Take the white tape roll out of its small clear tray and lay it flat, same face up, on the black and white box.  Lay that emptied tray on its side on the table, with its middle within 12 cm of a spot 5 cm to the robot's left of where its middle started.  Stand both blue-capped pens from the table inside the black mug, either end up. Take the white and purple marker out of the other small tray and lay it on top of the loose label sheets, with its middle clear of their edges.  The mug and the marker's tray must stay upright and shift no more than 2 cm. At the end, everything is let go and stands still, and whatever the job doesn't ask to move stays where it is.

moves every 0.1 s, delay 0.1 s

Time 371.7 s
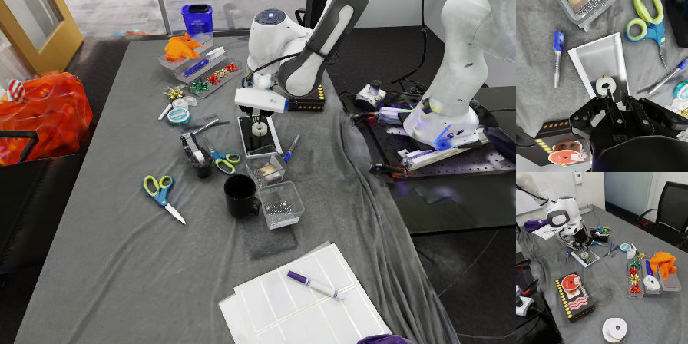C552 R499656423489599512402487514027e586511399

R498500499
R498500499
hold
hold
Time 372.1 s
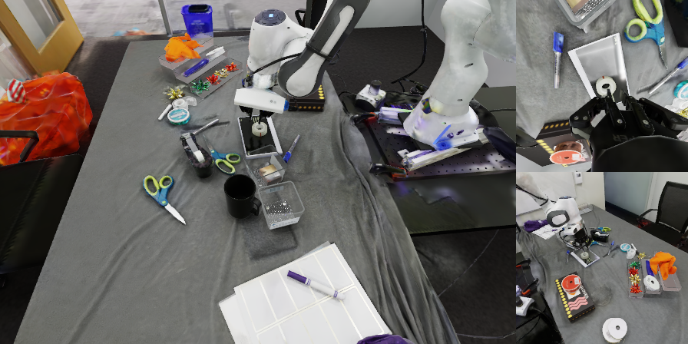C552 R499656423489599513402487515027e586511399

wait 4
R499499500
R498497500
R495488501498502501500
R492480502496504502500
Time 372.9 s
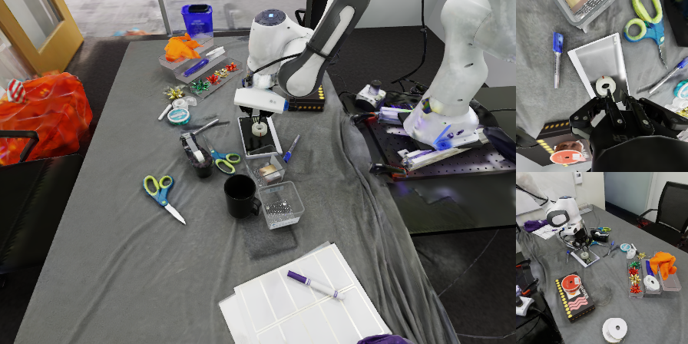C552 R499656423489599513402487516027e586511399

R479473508490511504500
R469470513484516505500
R452478521478522506500
R440486526474524507500
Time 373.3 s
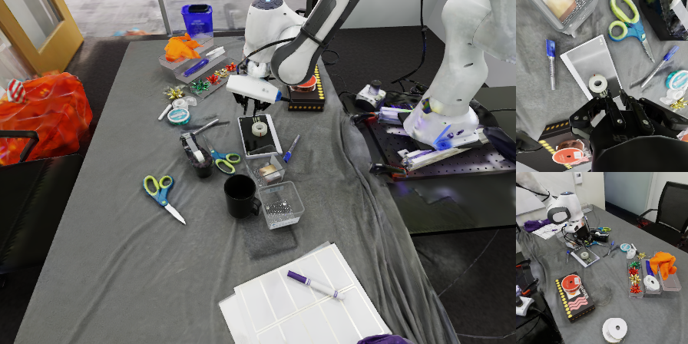C552 R493649426486599507405484528027e587509403

R431500527472525507500
R425513526471526506500
R428528519473523504500
R433537512475520504500
